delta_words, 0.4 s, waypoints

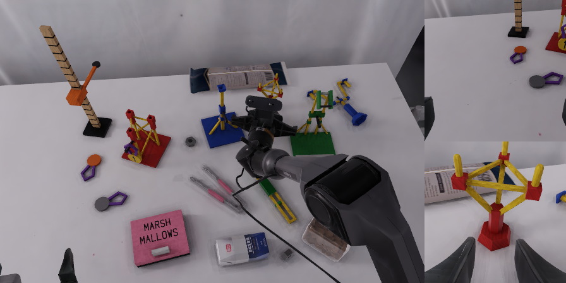R 115 668 560, 24 38 89, 97 0 -26, 33. L -325 561 154, -22 36 91, 97 13 19, 105. Camera 707, -3 82 58, 100 4 0

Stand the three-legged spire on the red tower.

R right 3 up 3 away 5 tipaway 1 close 1
